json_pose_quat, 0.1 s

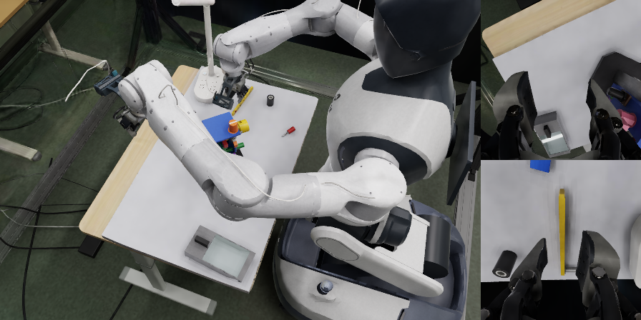R 487 -215 59, -6 0 -100, 99 -16 -6, 30. L 623 184 337, 39 -16 -91, -37 -93 0, 54. Camera 110 743 1244, 19 -51 -84, -94 -35 0
{"right": {"position": [0.487, -0.215, 0.059], "rotation": [0.019, -0.760, -0.649, 0.023], "gripper": 0.030}, "left": {"position": [0.623, 0.184, 0.337], "rotation": [0.043, 0.958, -0.184, 0.214], "gripper": 0.054}}

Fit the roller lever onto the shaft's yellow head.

{"right": {"position": [0.486, -0.214, 0.040], "rotation": [0.022, -0.760, -0.649, 0.021], "gripper": 0.022}, "left": {"rotation": [0.042, 0.958, -0.184, 0.214], "gripper": 0.055}}
